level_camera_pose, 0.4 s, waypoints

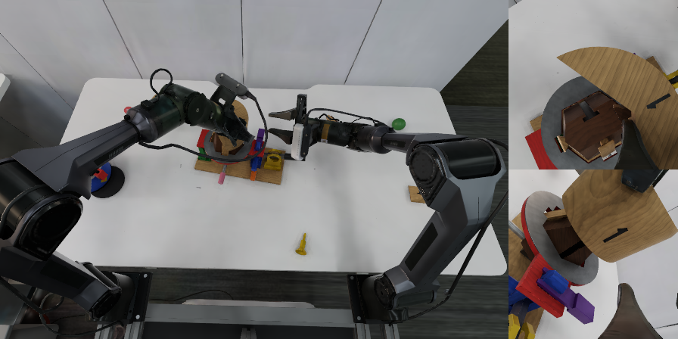R 63 568 420, -89 27 37, 0 -81 59, 37. L -36 540 387, 36 84 40, 79 -4 -61, 37. Camera 765, 2 90 44, 100 -2 0
R516642355411527537500419559037 L491635347536584540579496439037

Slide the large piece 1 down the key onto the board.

L492643346535586537578495438000
